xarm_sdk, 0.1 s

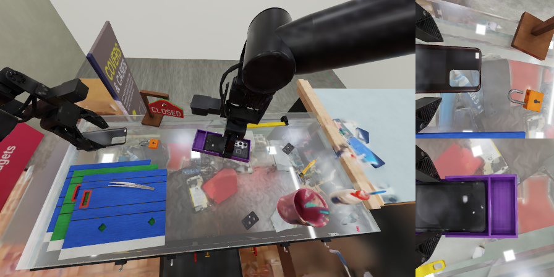R 402 -94 184, -1 0 -100, 96 -28 -1, 72. L 454 337 179, 4 -34 -94, -99 -12 0, 80. Camera 164 26 656, 50 -10 -86, -8 -99 7
right.set_servo_cartesian([401.6, -94.1, 183.5, -179.6, 0.2, 74.0])
right.set_gripper_position(594)
left.set_servo_cartesian([454.2, 336.9, 179.4, 179.9, -20.0, -83.3])
left.set_gripper_position(657)

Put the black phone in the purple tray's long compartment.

right.set_servo_cartesian([401.3, -93.9, 181.4, -179.6, 0.2, 74.0])
right.set_gripper_position(710)
left.set_servo_cartesian([454.3, 337.1, 180.5, 179.9, -20.1, -83.2])
left.set_gripper_position(497)
